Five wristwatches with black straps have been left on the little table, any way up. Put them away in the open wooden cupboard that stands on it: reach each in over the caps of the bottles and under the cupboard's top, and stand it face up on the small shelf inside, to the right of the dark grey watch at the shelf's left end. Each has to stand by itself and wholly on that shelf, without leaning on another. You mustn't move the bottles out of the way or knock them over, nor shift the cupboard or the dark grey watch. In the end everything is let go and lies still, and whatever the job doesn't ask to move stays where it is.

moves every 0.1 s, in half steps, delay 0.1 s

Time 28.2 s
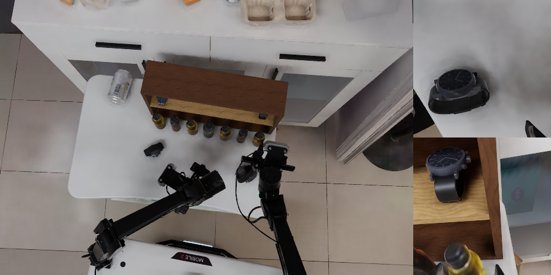C577 R548812317505548588596520483036 L484823285484597520549490586087

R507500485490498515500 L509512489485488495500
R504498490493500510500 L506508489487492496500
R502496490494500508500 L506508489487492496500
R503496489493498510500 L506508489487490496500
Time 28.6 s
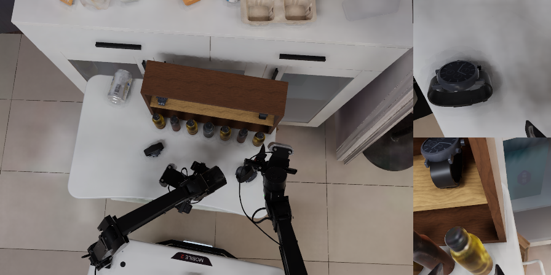C577 R549813315502553585595525482036 L485825284485598515545493589087

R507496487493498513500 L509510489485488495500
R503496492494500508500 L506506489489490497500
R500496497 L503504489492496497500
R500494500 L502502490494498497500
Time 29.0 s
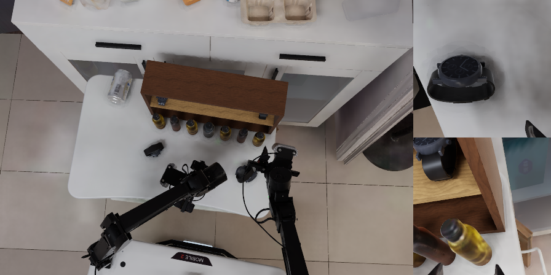C577 R551813313500556583594529481036 L485826284486599510540497592087

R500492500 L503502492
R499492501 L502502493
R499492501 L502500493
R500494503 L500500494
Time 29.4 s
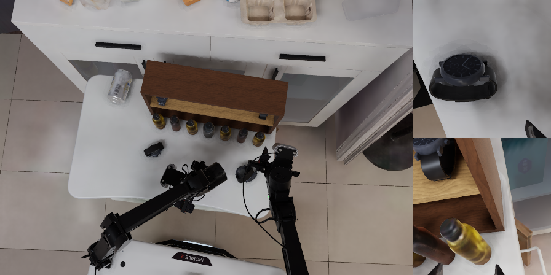C577 R551813313500556583594529481036 L485826283486599508540498592087

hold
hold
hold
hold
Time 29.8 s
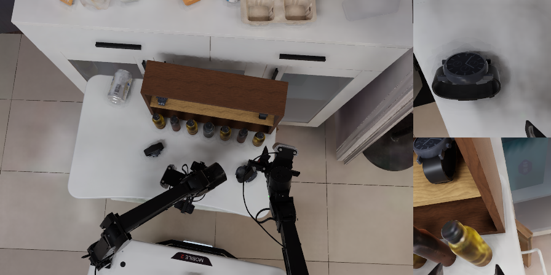C577 R551812313499556583594529481036 L485826283487599508540498592087

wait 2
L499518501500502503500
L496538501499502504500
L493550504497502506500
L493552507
